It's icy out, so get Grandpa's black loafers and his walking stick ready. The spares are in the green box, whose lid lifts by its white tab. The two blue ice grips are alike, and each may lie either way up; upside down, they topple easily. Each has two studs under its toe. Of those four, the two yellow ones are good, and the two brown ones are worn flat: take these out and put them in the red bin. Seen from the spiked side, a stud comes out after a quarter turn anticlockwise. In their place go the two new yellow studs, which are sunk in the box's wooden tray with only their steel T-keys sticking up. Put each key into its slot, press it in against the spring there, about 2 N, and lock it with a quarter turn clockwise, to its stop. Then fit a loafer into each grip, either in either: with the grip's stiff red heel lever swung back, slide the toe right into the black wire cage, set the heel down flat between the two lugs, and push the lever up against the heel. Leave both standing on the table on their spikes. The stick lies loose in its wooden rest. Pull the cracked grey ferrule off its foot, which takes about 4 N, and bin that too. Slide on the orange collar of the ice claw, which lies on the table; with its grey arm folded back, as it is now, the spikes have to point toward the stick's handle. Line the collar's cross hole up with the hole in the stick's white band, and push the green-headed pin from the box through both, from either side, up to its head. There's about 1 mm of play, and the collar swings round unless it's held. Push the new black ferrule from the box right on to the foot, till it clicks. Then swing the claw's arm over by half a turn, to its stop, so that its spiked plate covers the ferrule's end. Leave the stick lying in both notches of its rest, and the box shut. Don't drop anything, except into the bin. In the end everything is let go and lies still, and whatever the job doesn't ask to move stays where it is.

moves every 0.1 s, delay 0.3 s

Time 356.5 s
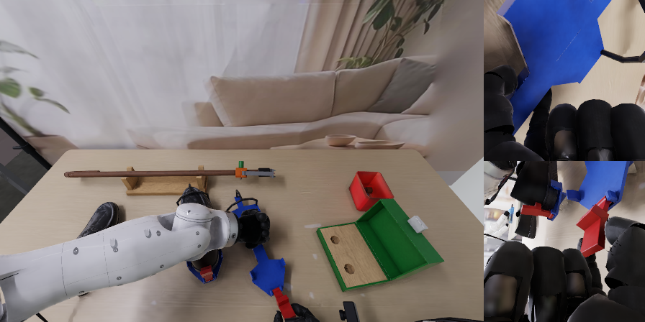C546 R527642268474566570594501534022e622556211 L510649317493599515594501534028e414574259

R502504497
R502503497
R502503497
R502503497
R501502499500500500523 L500500500500500500518
R500501500500500500523 L500500500500500500518
R500501500500500500517 L500500500500500500516
R499498500 L503500497
R499498500 L503500497
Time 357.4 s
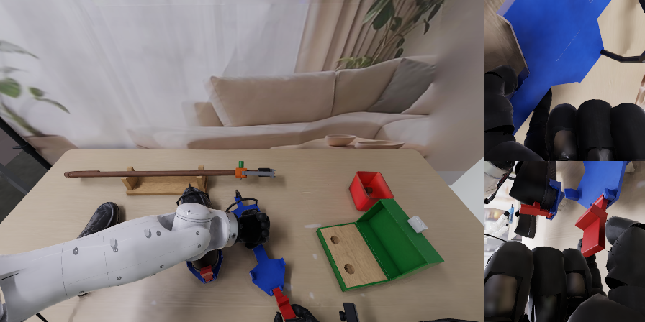C546 R527642268474566570594501534030e622556211 L510649318493599516594502534033e414574259

R499498500 L503500497
L503500497
L502500497
L501500498
hold
hold
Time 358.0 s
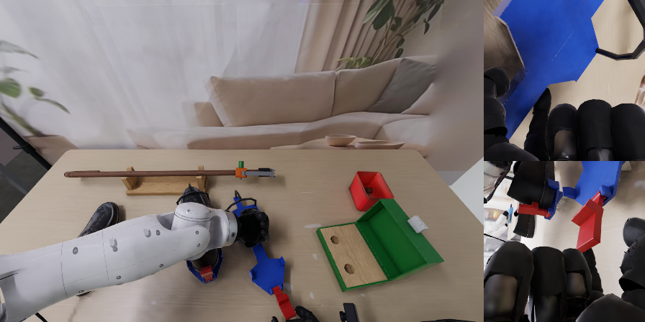C546 R527642267474566570594501534039e622556211 L510649318493598516594501534039e414573259

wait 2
R502493495 L501486498
R504486490 L501471495
R503487489 L502467499
R505488496498500501500 L496468501501501500500
R508487501496501501500 L489466500500501501500
R509486505497501501500 L487465502
